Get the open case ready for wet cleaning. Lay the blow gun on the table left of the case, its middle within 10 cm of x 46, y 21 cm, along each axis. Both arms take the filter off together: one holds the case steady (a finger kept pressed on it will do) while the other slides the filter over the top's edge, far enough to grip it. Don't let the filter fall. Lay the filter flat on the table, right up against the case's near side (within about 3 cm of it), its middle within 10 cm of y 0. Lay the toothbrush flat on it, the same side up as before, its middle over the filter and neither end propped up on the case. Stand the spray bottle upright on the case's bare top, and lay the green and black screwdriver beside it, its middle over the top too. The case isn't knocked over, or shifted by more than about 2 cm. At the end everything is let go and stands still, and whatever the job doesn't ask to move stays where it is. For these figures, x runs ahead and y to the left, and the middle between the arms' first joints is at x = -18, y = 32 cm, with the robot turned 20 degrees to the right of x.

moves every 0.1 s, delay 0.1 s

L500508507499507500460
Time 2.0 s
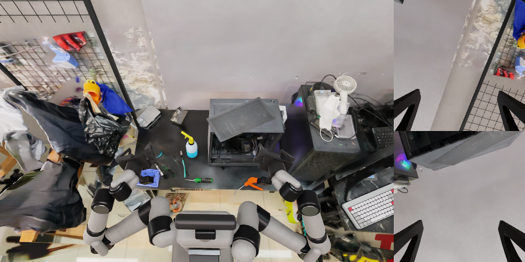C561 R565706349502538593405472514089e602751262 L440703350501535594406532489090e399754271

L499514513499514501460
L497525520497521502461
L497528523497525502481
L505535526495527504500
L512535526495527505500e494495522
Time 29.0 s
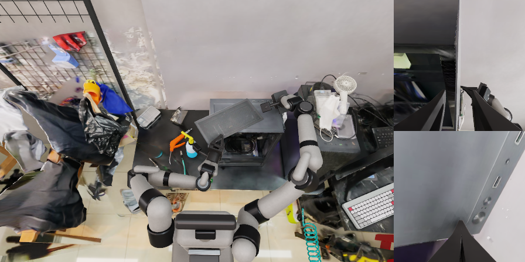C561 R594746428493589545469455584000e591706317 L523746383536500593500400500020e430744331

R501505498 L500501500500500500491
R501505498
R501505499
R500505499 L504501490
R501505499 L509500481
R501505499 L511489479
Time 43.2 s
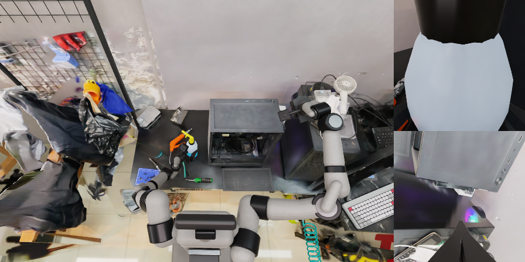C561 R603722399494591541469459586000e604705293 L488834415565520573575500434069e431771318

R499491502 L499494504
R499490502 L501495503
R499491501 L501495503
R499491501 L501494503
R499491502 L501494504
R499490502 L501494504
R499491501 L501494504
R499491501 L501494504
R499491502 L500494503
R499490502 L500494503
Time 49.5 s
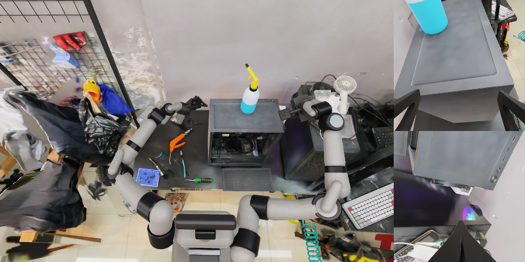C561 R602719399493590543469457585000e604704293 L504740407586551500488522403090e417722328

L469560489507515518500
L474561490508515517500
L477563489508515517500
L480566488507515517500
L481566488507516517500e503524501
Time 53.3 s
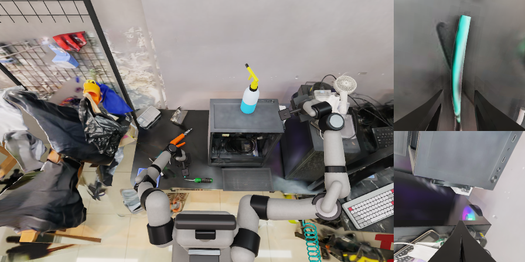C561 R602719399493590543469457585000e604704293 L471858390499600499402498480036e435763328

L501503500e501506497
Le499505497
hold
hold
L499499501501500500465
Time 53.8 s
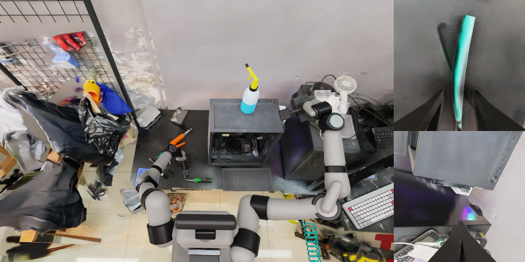C561 R602719399493590543469457585000e604704293 L471859390500600499402499479036e436764328

L499499501501500500465
L499500501501500500479
L497500501500499501490
L498500501500499500490
L499500501500499500490
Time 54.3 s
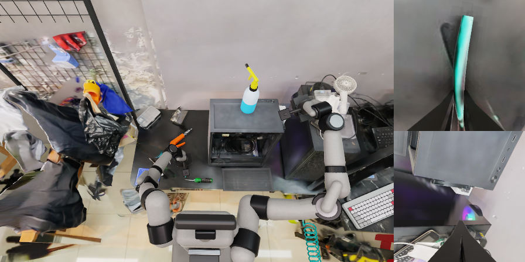C561 R602719399493590543469457585000e604704293 L472859390500600500402499480012e436765327

L499492501
L499484501
L498476501
L497472502
L497481503
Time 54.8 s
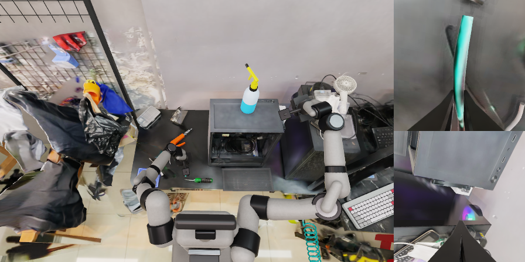C561 R602719399493590543469457585000e604704293 L472853390500600499402500480012e432763326

L497492502
hold
hold
hold
hold
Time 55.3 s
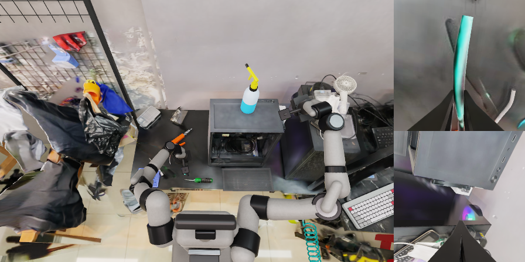C561 R602719399493590543469457585000e604704293 L471849391499600500402499480011e430761326

hold
hold
hold
L512496488499496500490
L524491476498492499490
L537489462498489498490
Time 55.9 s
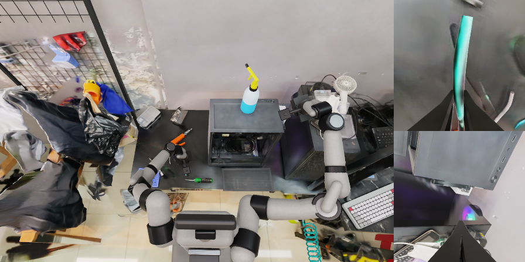C561 R602719399493590543469457585000e604704293 L474847388499600500403499475011e428762324

L540489457498487499490
L546492457498485499490
L550494462499484498490e506526481
L556497469500484497490e518530485
L563500475501484496490
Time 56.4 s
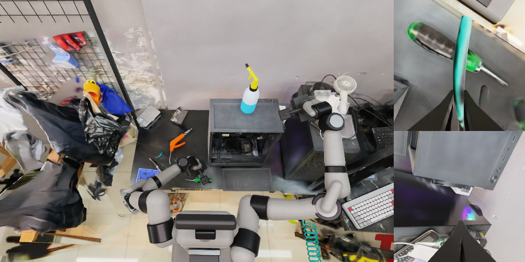C561 R602719399493590543469457585000e604704293 L496842369502600497413500450011e426769315

L568502481502485496490
L570501488503485495490
L571505495503487496490
L568510500502487498490e561514507
L569509505500489501490e569504512
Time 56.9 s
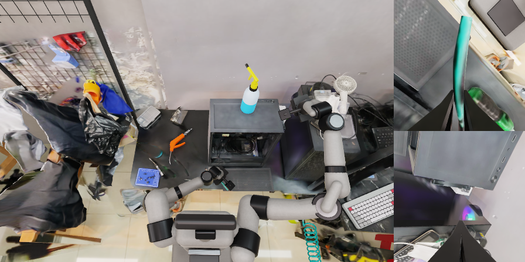C561 R602719399493590543469457585000e604704293 L528845360507600501429506429011e447782313

L570505512501490502490
L560504514500492504490
L550506511498494505490
L528512509499497503490
L512516507
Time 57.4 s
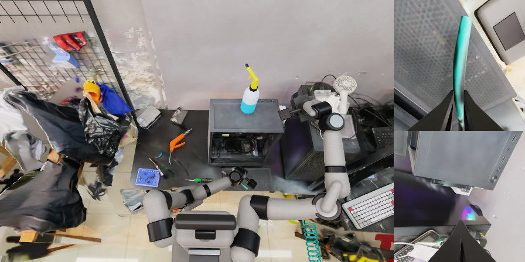C561 R602719399493590543469457585000e604704293 L555852362499600499440499420011e479779317

L502517503
L498517501
L500508503
L502501504
L501500503
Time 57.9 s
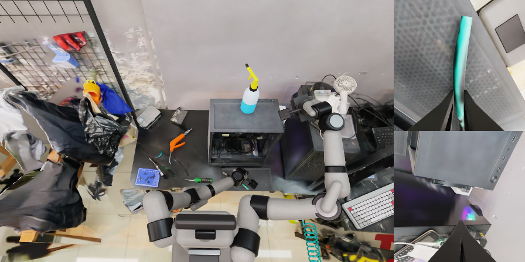C561 R602719399493590543469457585000e604704293 L556858363499600499441498420011e485777317

L499501503
L499501503
L499501503
L499501502
hold
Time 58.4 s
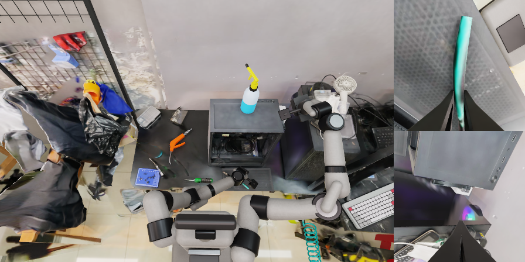C561 R602719399493590543469457585000e604704293 L556858364499600499440499420011e485777317

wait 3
L501500500500500500540
L501500500500500500540
L501485500500500500539
L501470500500500500518
L489463500502495492505
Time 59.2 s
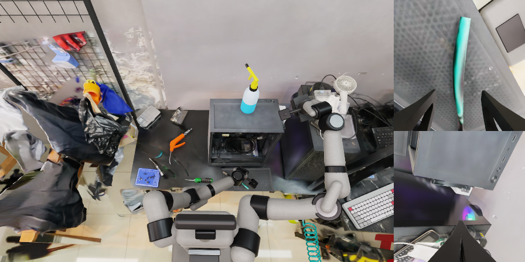C561 R602719399493590543469457585000e604704293 L556855364499600499440499420054e482778316

L475467499503491485500
L447488494499485486500
L433504489494482487500e428519474
L431508490492480486500e433515468
L434505491492481487500
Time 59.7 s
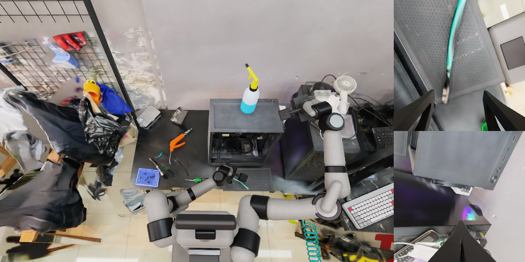C561 R602719399493590543469457585000e604704293 L539842364524597502461512409056e457787309

L437504492491480487500
L440503491491481486500
L449503493492484489500
L460503493492487491500
L477499494494491492500
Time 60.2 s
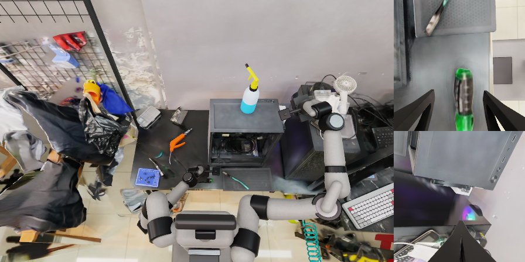C561 R602719399493590543469457585000e604704293 L509843364543590501495504400056e435791292

L481498498496493494500
L492498497498497496500
L499499496
L505497497
L504497498
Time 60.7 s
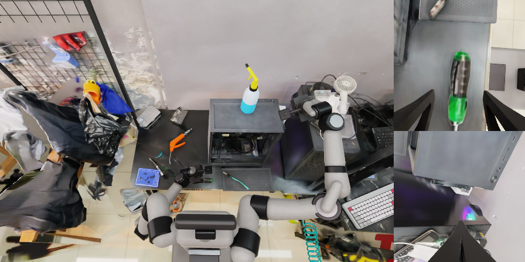C561 R602719399493590543469457585000e604704293 L502843364549587501504499400056e433791286

L503497498
L503497498
L504497498
L503497498
L503497498
L504497498
L503497498
L503497499
L503497499
L501513499500502499500
L498528499500504499500
L496534497
L500528496
L505517499
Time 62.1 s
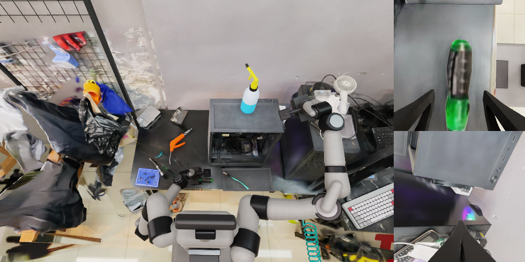C561 R602719399493590543469457585000e604704293 L501854364548588500500500400056e433792286

L503513499
L503506500
L502501500
L503499500
L503498500
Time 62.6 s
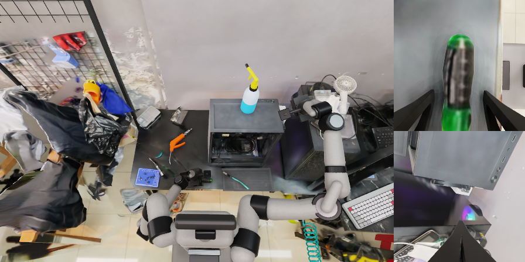C561 R602719399493590543469457585000e604704293 L501859364549587500500500400056e435793286

L502498499
L502498499
L502499499
L502499499
L502498499
L502498499
L502498499
L502499499
L502499499
L502499500
L502498500499500499460
L501498500499500499460
L501498500500500499460
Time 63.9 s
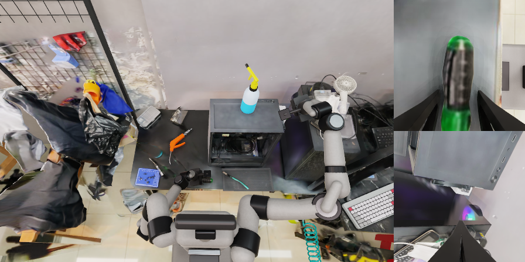C561 R602719399493590543469457585000e604704293 L501858364549587500500500400037e435793286

L501499500500500499471
L502499499499500499471
L502498499499500499471
L501491499
L501483500
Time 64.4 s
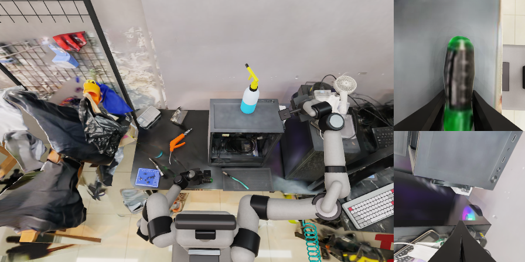C561 R602719399493590543469457585000e604704293 L501858364550587500500500400031e435793286

L502473500
L502469499
L502479499
L503491499
L503499497
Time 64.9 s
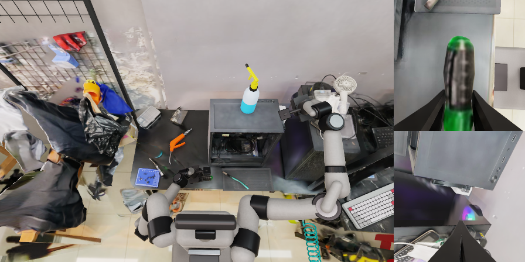C561 R602719399493590543469457585000e604704293 L501849365550587501501500400031e433792286

L503499497
L503498497
L503498497
L503498497
L504499497
L503499497
L502498499
L502498500
L502498499
L502498500
L502498499
L502498499
L502498499
L502498500
L502498499
L501498500
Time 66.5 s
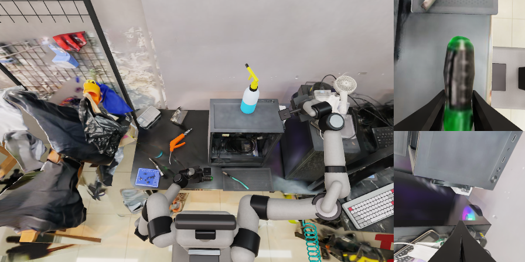C561 R602719399493590543469457585000e604704293 L501849364550587500501499400031e432791286

L501498500
L496491500504509501490
L491484499508517501490
L484473500511525499490
L477468501511527498490
L472457504510526496490
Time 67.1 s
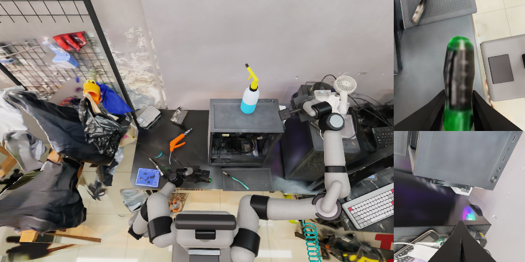C561 R602719399493590543469457585000e604704293 L498842362551586495475509404031e425787287

L474448503508525492490
L479438505504518489490
L483435506499511489490
L495431508496505490490e480470520
L502430510494501491490e482468524
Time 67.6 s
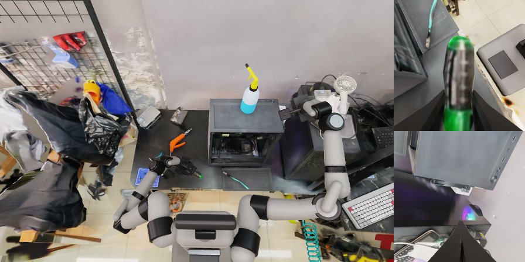C561 R602719399493590543469457585000e604704293 L488815364562577482450521416031e412775293

L509430514493497494490
L515432514493494496490
L523431514494493498490e498470532
L527431514494493500490e500463538
L531433512495492503490
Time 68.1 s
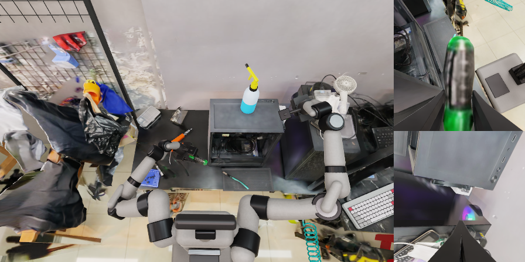C561 R602719399493590543469457585000e604704293 L495782369569569477459511409031e409761306

L533433510496492505490
L538433503498493506490e516450543
L538433501500493508490e519440542
L538438511502491510490
L542443520503489510490
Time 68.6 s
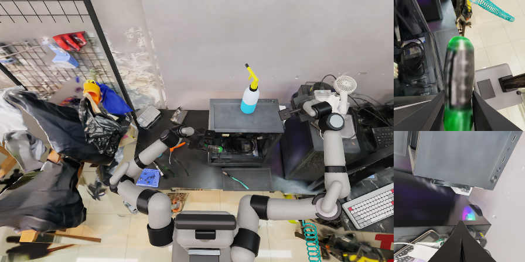C561 R602719399493590543469457585000e604704293 L511753372563575482474499404031e417739326

L548455530503490509490
L549462540504490508490
L548476547503490507490
L548484548502492506490e566460514
L540496541501495505490e559470508
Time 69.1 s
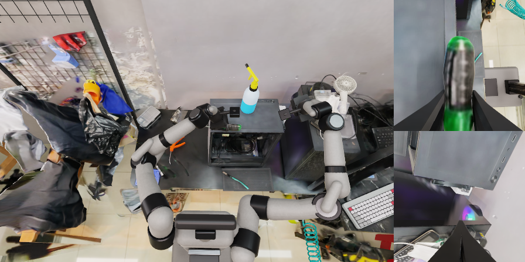C561 R602719399493590543469457585000e604704293 L532736391554584495493498400031e442718340

L533502535502496504490
L520513518501499502490
L510520505
L503519501
L500517502
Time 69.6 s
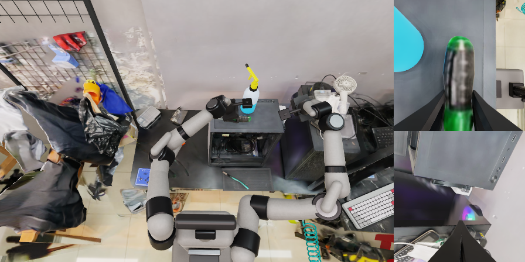C561 R602719399493590543469457585000e604704293 L543741402550586497498498400031e460712343

L501508501
L500502501
hold
hold
L500499501502500501529
L500499501502500501529
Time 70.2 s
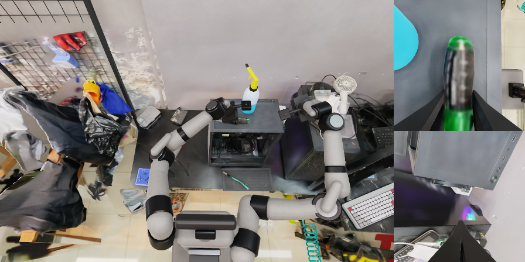C561 R602719399493590543469457585000e604704293 L543744402550586497498498400031e459714343

L499485500501500500526
L498471500501500500507
L489462493
L479460487
L476470486
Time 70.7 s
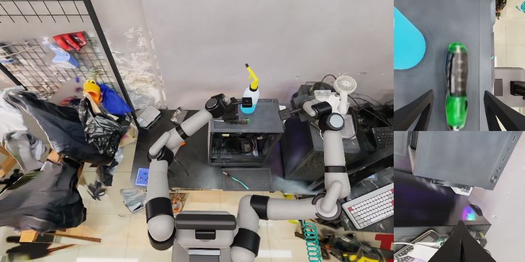C561 R602719399493590543469457585000e604704293 L541734400550587499497500400058e458709342

L479477489e480480490
L489489493e489486493
L495495499
hold
hold
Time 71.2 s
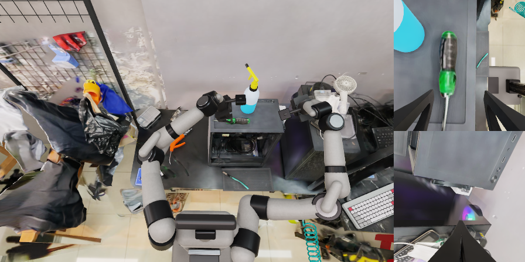C561 R602719399493590543469457585000e604704293 L534726397550586499498499400058e451703339

hold
hold
hold
hold
hold
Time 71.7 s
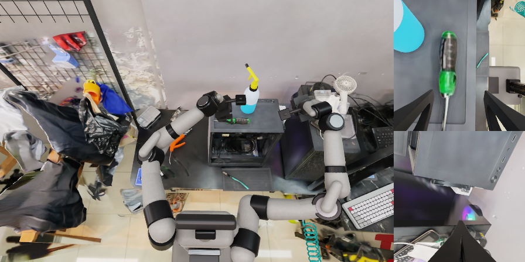C561 R602719399493590543469457585000e604704293 L534726397550587499498499400058e451703339

hold
hold
hold
hold
hold
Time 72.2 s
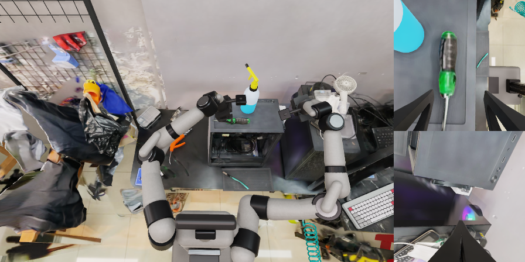C561 R602719399493590543469457585000e604704293 L534726397550587499498500400058e451703339

done
